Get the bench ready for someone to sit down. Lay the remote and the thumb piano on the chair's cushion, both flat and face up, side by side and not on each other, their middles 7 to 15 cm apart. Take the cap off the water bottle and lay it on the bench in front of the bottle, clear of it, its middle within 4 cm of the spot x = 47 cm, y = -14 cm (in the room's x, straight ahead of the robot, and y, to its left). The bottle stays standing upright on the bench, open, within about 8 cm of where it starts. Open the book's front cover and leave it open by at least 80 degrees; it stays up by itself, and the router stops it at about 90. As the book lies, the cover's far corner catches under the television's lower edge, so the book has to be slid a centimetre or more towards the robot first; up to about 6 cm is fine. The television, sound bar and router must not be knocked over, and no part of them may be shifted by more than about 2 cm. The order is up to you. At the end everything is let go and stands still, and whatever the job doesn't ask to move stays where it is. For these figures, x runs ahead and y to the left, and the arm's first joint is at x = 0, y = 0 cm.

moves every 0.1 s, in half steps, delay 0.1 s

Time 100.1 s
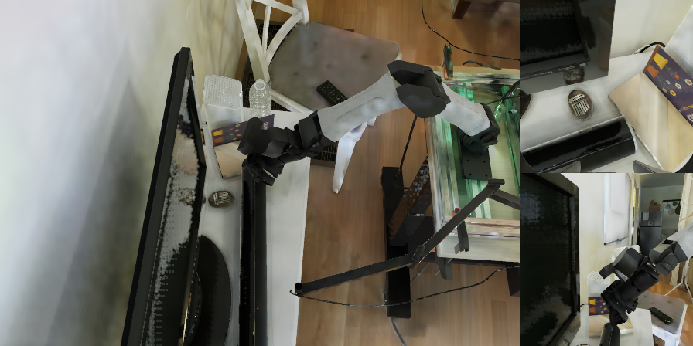C563 R500797403439576521531499595059

R498494500
R455494489502484512500
R410494477504468525500
R381500471505460531500
R372508467505456533500
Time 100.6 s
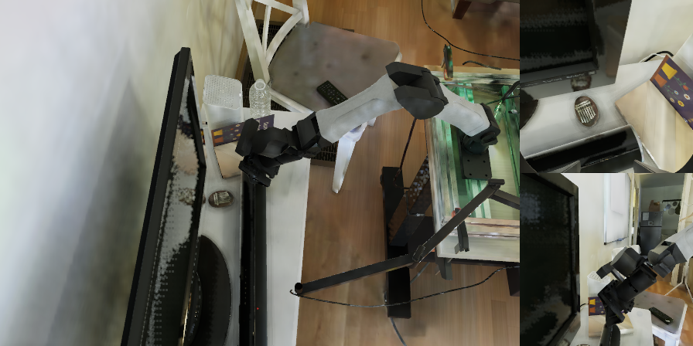C563 R494796401433572517525500597059

R378512476505462531506
R381512485505468529506
R397526495506474525500
R415542500505478519500
R451564504507484509500
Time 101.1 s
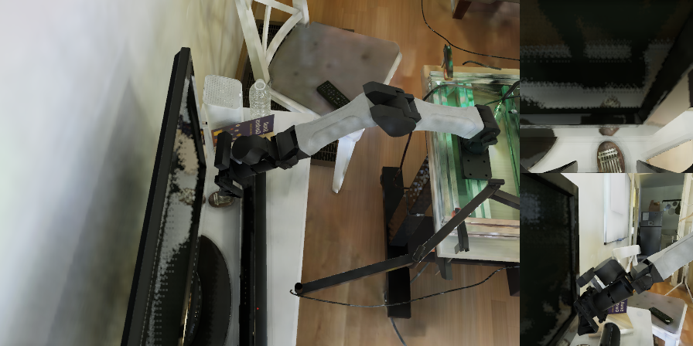C563 R473802396419559503505502600066

R473580504506490501500
R491588505505494497500
R493586507505496497500
R493572507
R489558506502498500500
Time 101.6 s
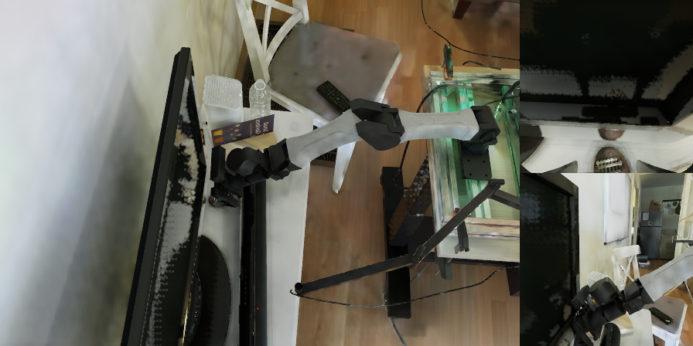C563 R470819395420560500501501600066

R489542506
R487532506
R491526507
R491524507
R493516507
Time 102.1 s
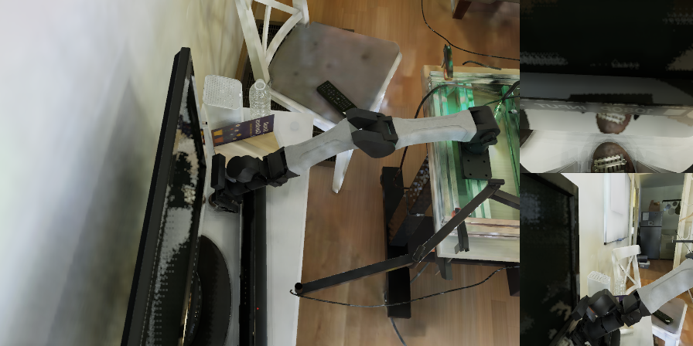C563 R469827395420560500500501600066

R495512507
R495508507
R495508507
R495508507
R497510508
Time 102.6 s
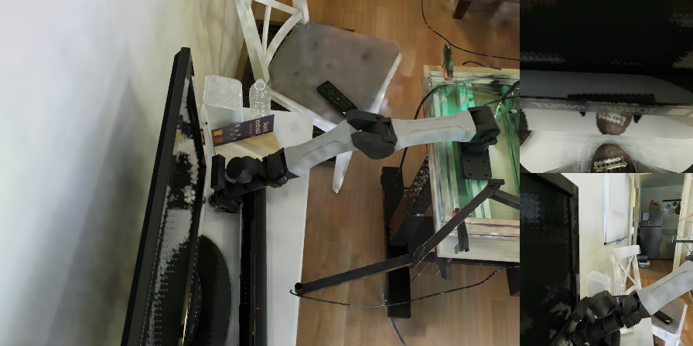C563 R468828395419559500500501600066

R501510508
R501506508
R501502508
R501502506
hold
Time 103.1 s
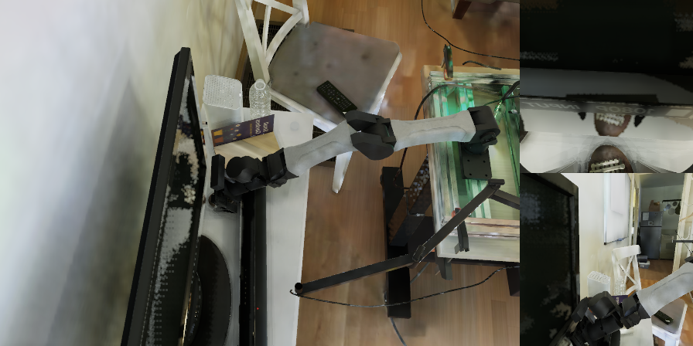C563 R468829396419559500500500600066

hold
R503502496
R503502496
R503502496
R503502496
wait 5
R506502499501500496500
R510502502
R510502502
R510502502
R510502502501500494500
R510502502501500492500
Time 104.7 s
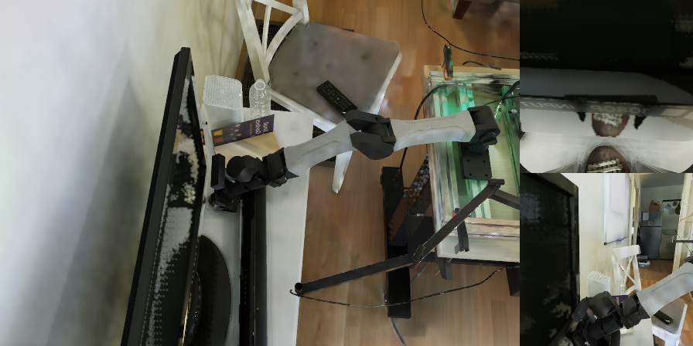C563 R468829397419558500500500600066

R510500502501500492500
R510500502501500492500
R510500502501500492500
R510500502501500492500
R510502502501500492500
R508500501
R506500501
R504498501
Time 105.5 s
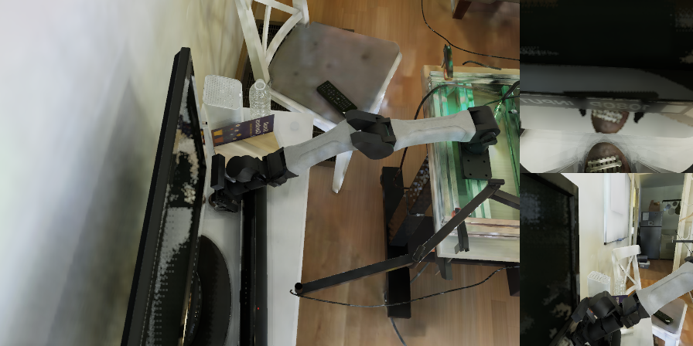C563 R469829397420560500500500600066

hold
hold
hold
R498496502
R498496502
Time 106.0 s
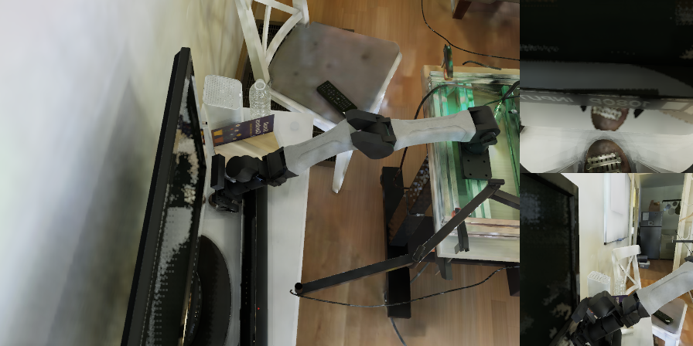C563 R470829397421561500500500600066

R498496500500500502495
R498496500500500502495
R498496500502500502495
R498496500500500502495
R496496499500500502495
R496496501500500502495
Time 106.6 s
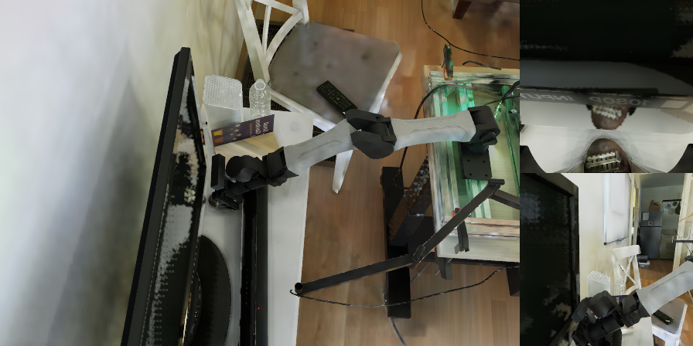C563 R470829397421562500500500600052

R496496499500500502495
R496496499500500502495
R496496499500500502495
R496496499500500502495
R496496499500500502495
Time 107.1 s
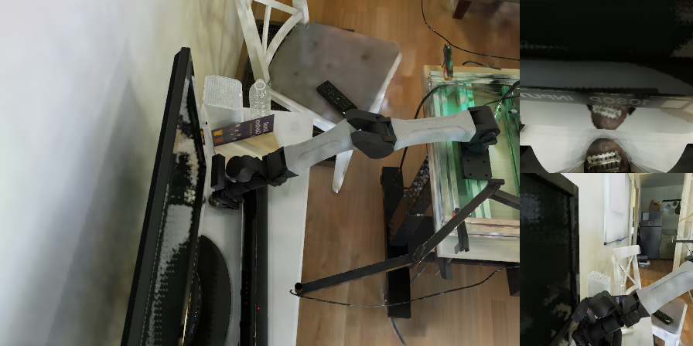C563 R470829397421562500500500600049

R496496499500500502507
R496496499
R496498499
R496496499
R496496499
R496496499
R496498499
R496496499
R496496499
R496496499
R496498499
R496496499
R496496499
